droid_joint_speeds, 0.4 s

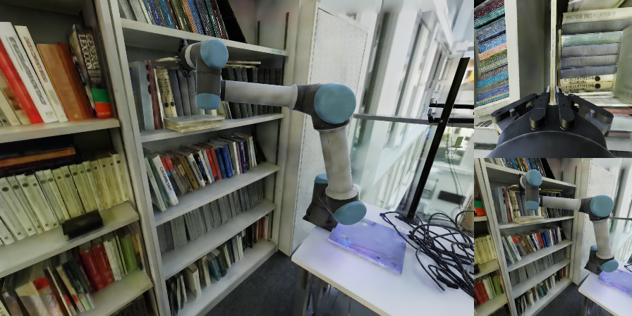R joints -134 -72 67 -179 -148 87, 499 415 719, 98 -20 4, 4 -1 -100, 10. Camera -249 887 624, 64 -69 -34, -73 -68 0

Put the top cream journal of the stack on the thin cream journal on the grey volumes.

[-0.07, 0.06, -0.09, 0.03, 0.07, 0.01, 1.00]
